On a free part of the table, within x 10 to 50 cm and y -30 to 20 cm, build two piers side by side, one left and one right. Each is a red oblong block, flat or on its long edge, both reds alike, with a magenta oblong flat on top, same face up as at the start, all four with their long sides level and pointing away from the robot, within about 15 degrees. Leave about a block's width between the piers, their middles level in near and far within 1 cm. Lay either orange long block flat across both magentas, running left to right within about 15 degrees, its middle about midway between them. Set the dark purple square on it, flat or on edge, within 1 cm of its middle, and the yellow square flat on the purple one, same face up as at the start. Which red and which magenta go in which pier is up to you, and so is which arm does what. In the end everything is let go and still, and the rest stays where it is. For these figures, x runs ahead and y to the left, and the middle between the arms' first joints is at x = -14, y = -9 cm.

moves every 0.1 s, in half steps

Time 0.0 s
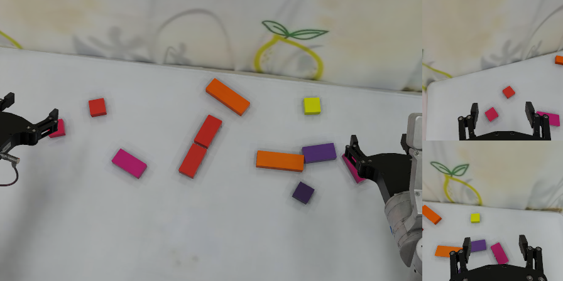C571 R563706323499555583600499502071e572701195 L425708338529557577594500465071e424705220

L505498503e500500502
L518496512502504500500e497500505
L540492523506508501500e495498509
L557488530510512501500e492498513
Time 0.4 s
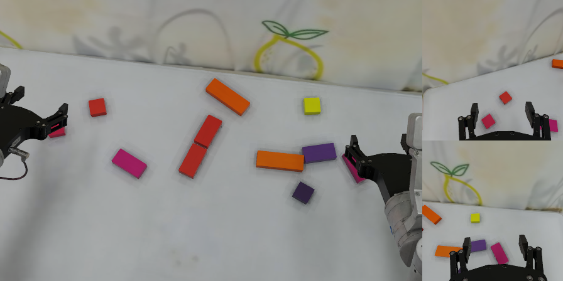C571 R563706323499555583600499502071e572701195 L430707341532555578592501461071e423705221

L576486536510514499500e488496518
L588486538510514499500e487496522
L604486538512518498500e486494526
L614490532512518498500e484492529
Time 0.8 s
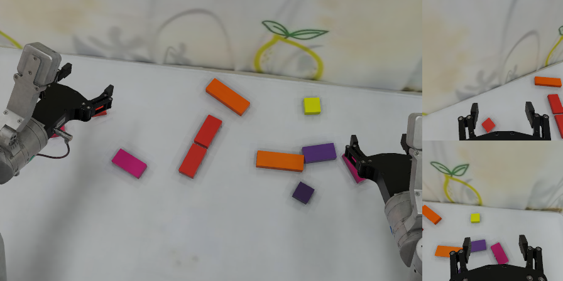C571 R563706323499555583600499502071e572701195 L450704349541547578587503452071e421704226

L617496528510516497500e482492529
L622504519508514497500e482490531
L619514509504512497500e480488531
L615528498499512496500e480488533
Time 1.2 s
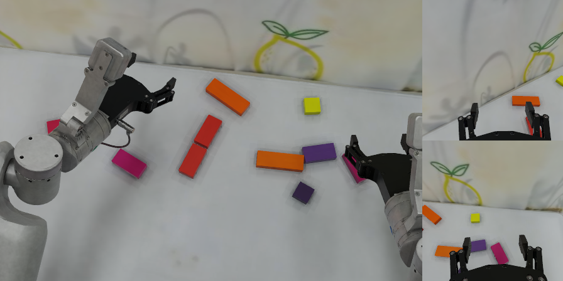C571 R563706323499555583600499502071e572701195 L475705352550542576583502444071e417702232

L602540491496510499500e480486531
L589554485492506501500e480486531
L574566479490502501500e480484529
L557578472486498504500e479484525
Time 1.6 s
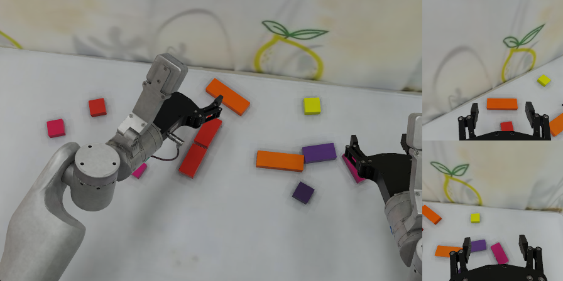C571 R563706323499555583600499502071e572701195 L492717349552547572582497443071e413699237

L540584468485496508500e481484525
L523586466486494512500e483484523
L507586467486494512500e485486520
L497582468486494512500e486486518
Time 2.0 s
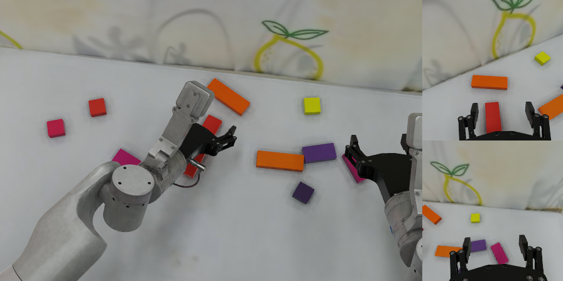C571 R563706323499555583600499502071e572701195 L496735341545558568585497447071e410696242

L488572473488492514500e488488516
L486558476492494511500e490490512
L485542482493496509500e491492507
L489526492497496507500e495496505
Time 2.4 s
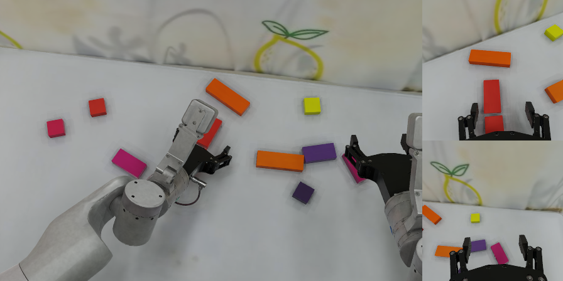C571 R563706323499555583600499502071e572701195 L494746337537565566587500451071e408694244

L496508499e498498502
hold
hold
hold
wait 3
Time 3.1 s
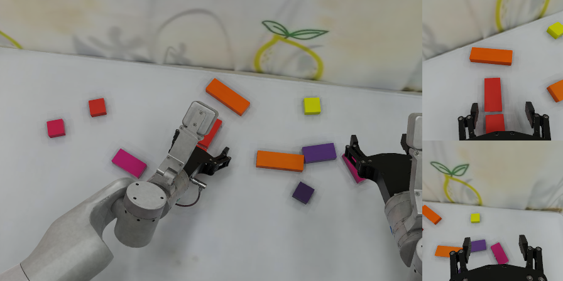C571 R563706323499555583600499502071e572701195 L494746337536565566587500452071e408694244

L492498503500500500478
L486498504500500500478
L485496506500500500486
L487496506
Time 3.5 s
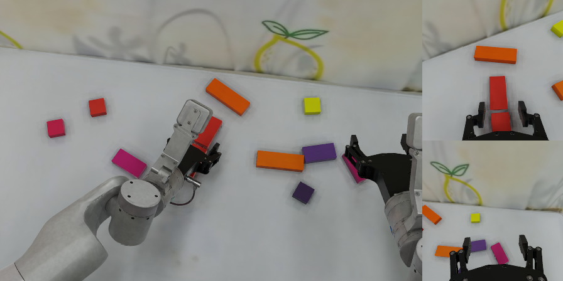C571 R563706323499555583600499502071e572701195 L491746337536566566588501452050e407693244

L501510518
L514524528
L521530531
L521532531
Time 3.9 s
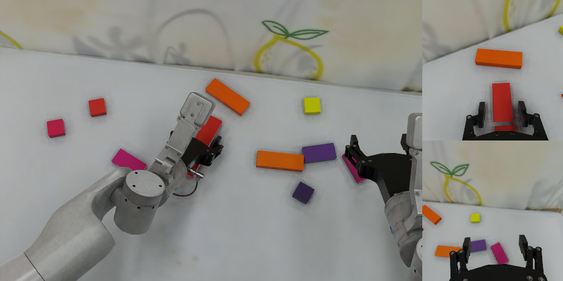C571 R563706323499555583600499502071e572701195 L493751343536566566588500452050e410694247

L515522522
L510510513
L507502505500500498471
L504500499500500498471
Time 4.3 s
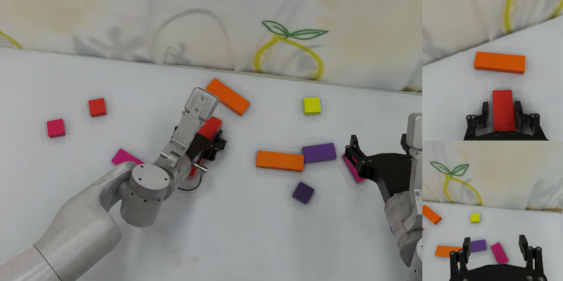C571 R563706323499555583600499502071e572701195 L494753345536566566588500452034e413694249

L504500497500500500482
L502498498500500500493
L504484497500500500493
L504472497500498500493
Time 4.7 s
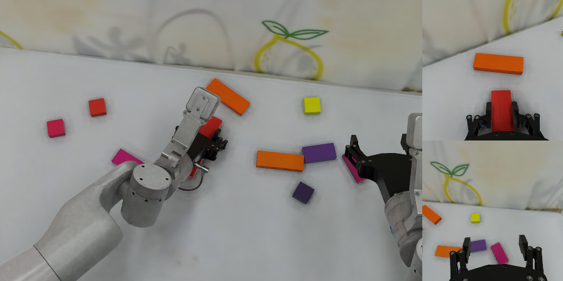C571 R563706323499555583600499502071e572701195 L495751345536566566588500452029e413694249

L494452489500494500490
L487438478500490500490
L477444455500486498490
L471458436500482498490
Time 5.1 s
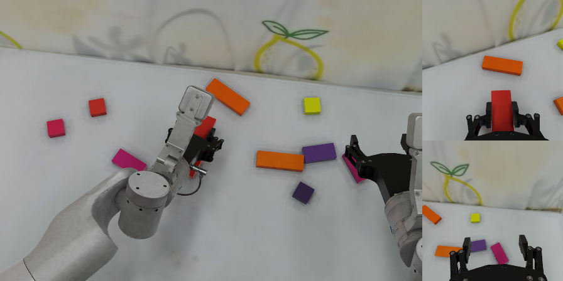C571 R563706323499555583600499502071e572701195 L491740339529565570592501461029e410695243

L461482411498478500490
L455492397500476498490
L451510386498478498490
L447524382498478500490
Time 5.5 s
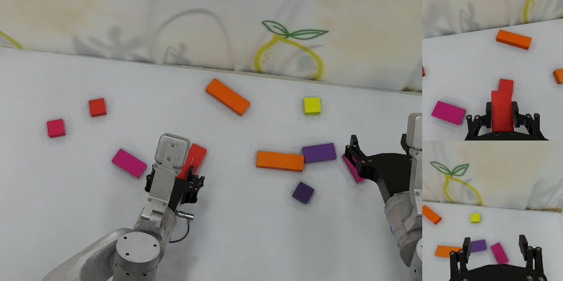C571 R563706323499555583600499502071e572701195 L480739319517565574597500478029e404697226

L452538392498480500490
L459552399496484499490
L475548435498490500490
L489540465
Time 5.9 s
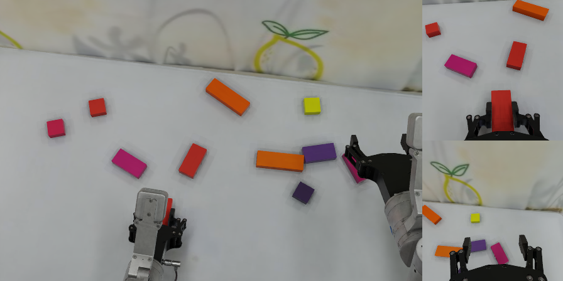C571 R563706323499555583600499502071e572701195 L474747303509565575599500488029e400695213

L496520488
L497508494
hold
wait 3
L500514500
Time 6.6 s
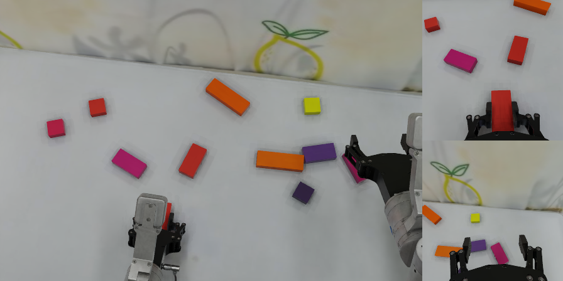C571 R563706323499555583600499502071e572701195 L473749302509565575599500488029e400695212

L500526500
L502524500
L502514500
L502504502500500498516
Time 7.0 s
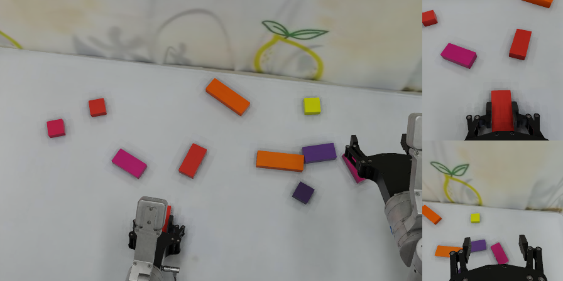C571 R563706323499555583600499502071e572701195 L473753302509566575599500488030e400695212

L502500502500500498516
L503488504498500500511
L503478504
L508464517496508501500
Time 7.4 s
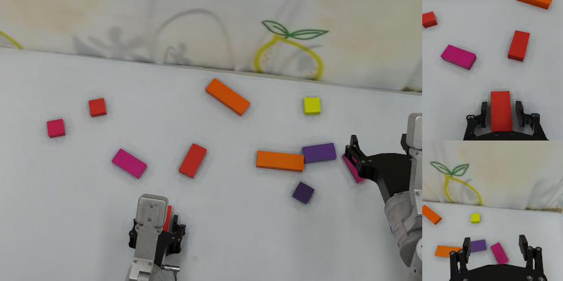C571 R563706323499555583600499502071e572701195 L474751302510567573599500486042e400695213

L514462524490516501500
L518462544490520501500
L526468553488520502500
L527474563488522504506
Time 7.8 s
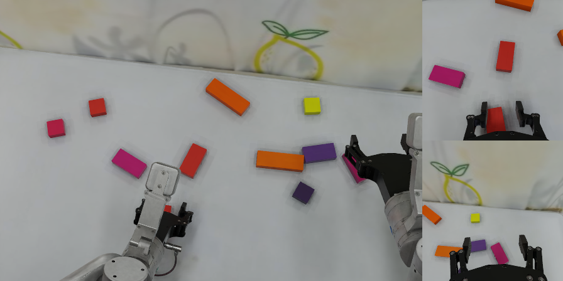C571 R563706323499555583600499502071e572701195 L478746309519575563596500471043e400695223

L532478568488522504506
L530484570489520506500
L532488568491520505500
L523494549494514503500
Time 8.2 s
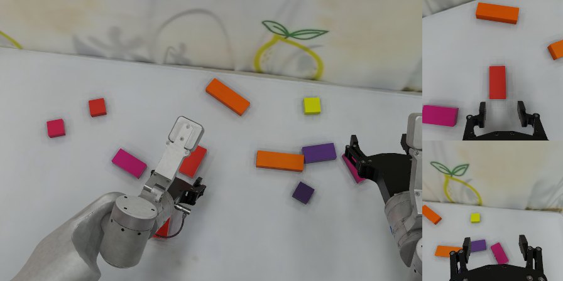C571 R563706323499555583600499502071e572701195 L484745321525581553590500457048e405695237

L514498530496508501500
L508502511e499490524
L505498505e496492515
hold
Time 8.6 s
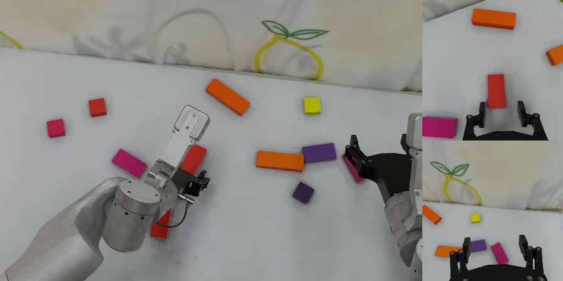C571 R563706323499555583600499502071e572701195 L485745323526582551589499455048e406694242

hold
hold
hold
R502514500494496499477 L500516514
R504530499486490500477 L502532528
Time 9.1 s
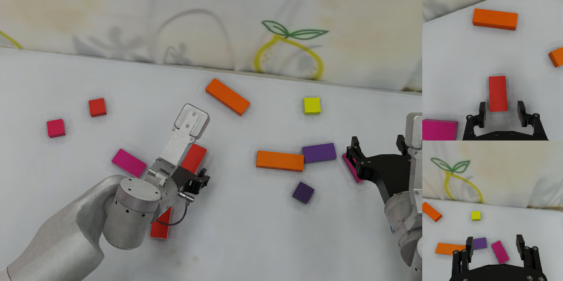C571 R562708323497558581600500504058e574700196 L485747325526582551589500455048e406694243

R510560503473482498485 L506538529
R519582503465476495500 L514536528
R525592505462476491500e597446555 L513526518
R527594504462476489500e596438561 L507512509
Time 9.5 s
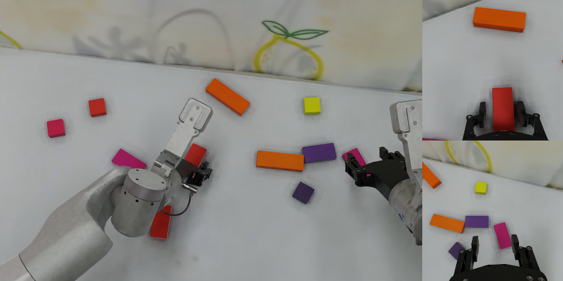C571 R563727322485577562598502522049e588693205 L486754330526582551589500455048e409693246

R531584504466478487500 L505502503500500500473
R527572506472480488500 L504498499500500500473
R521552507476482487500 L504498499500500500483
R519536507478484489500 L504496499500500500493
